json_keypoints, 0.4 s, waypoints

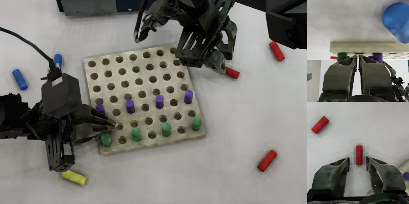R 390 -121 24, -21 -42 -88, -89 45 0, 30. L 264 83 28, 16 -81 -56, 98 19 0, 2. Camera -1 5 702, 42 0 -91, 0 -100 0
{"right": {"points": [415.5, -71.3, 130.3, 412.8, -132.9, 24.3, 367.9, -110.0, 24.1]}, "left": {"points": [245.2, 180.7, 94.7, 274.8, 85.0, 27.6, 253.5, 80.8, 27.7]}}

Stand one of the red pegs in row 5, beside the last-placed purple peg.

{"right": {"points": [412.4, -72.1, 117.7, 394.0, -128.1, 12.7, 376.3, -119.0, 12.9]}, "left": {"points": [243.1, 182.7, 88.1, 271.2, 88.3, 18.9, 251.4, 84.3, 19.2]}}
